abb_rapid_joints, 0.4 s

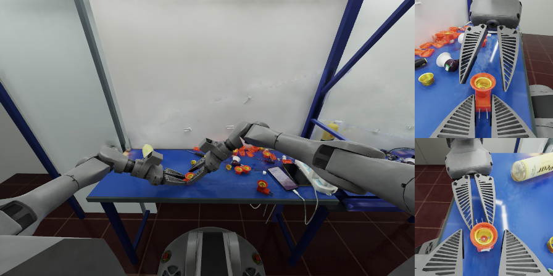R joints -25 -24 -70 -66 24 -21 60, 306 108 43, -3 70 -71, 100 5 0, 70. L joints 60 48 30 -72 -24 2 -67, 298 143 23, 22 -82 -53, -96 -26 0, 27. Base. Camera -240 26 569, 87 1 -50, 2 -100 1
T_ROB_R: MoveAbsJ [-24.5,-24.3,-70.0,-66.4,24.4,-20.5,59.5], vmax, fine, tool0;
T_ROB_R: g_MoveTo 69.7;
T_ROB_L: MoveAbsJ [60.3,48.4,30.4,-72.5,-24.3,2.1,-67.0], vmax, fine, tool0;
T_ROB_L: g_MoveTo 27.3;
Set_base [0.0,0.0,0.0];

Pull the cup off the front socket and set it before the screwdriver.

T_ROB_R: MoveAbsJ [-24.5,-24.4,-70.0,-66.5,24.4,-20.5,59.5], vmax, fine, tool0;
T_ROB_R: g_MoveTo 30.0;
T_ROB_L: g_MoveTo 0.0;
Set_base [-0.2,0.0,0.0];
